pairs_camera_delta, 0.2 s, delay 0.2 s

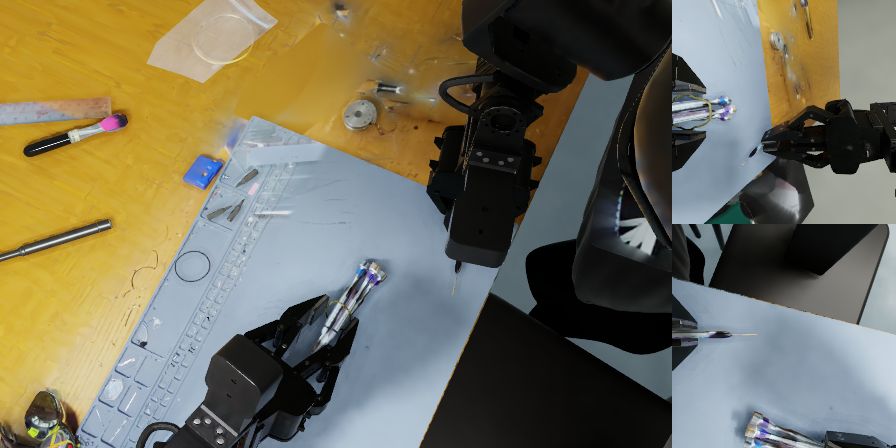R 124 4 1000, -5 55 83, -98 -20 7, 6. L -4 90 959, 59 -57 57, 78 59 -22, 28. Camera 961, 0 -34 -94

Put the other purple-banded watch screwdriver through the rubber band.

R: position x=-27 y=-3 z=-26 rotation rx=+0.7 ry=+4.4 rz=+11.2 grip=-6 | L: position x=+0 y=+0 z=+0 grip=-11
